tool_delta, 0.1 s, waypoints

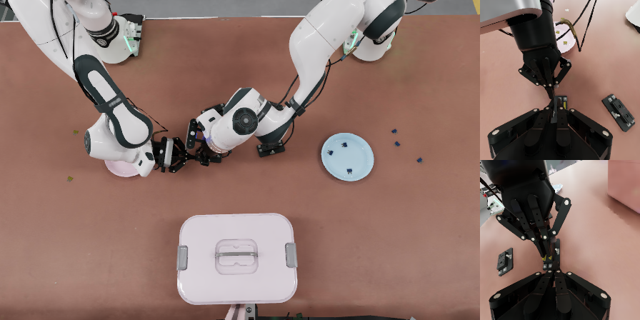R -197 1001 380, 71 69 14, -10 30 -95, 1. L -164 971 389, -47 88 12, 12 -7 99, 10. Camera 1034, -2 94 35, 100 2 0

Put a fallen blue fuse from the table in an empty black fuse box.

R505484482501501501499 L488510481499499499499
